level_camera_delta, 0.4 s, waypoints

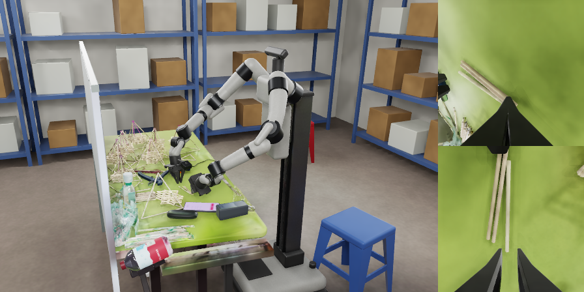R -197 813 1722, 14 98 -16, -77 1 -64, 15. L -122 836 1648, -44 74 51, 48 67 -56, 0. Camera 849, 0 34 94, 100 0 0

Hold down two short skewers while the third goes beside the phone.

R503510501500502501501
